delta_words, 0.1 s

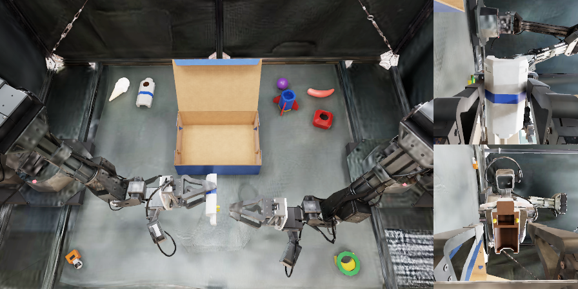R 25 672 155, -100 1 1, -1 -100 -1, 60. L -25 671 203, 100 1 0, 1 -100 -1, 47. Camera 828, -2 90 43, 100 2 0

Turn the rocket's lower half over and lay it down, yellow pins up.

R left 16 away 2 tipaway 1 tipleft 1 open 1 L tipaway 0 close 15
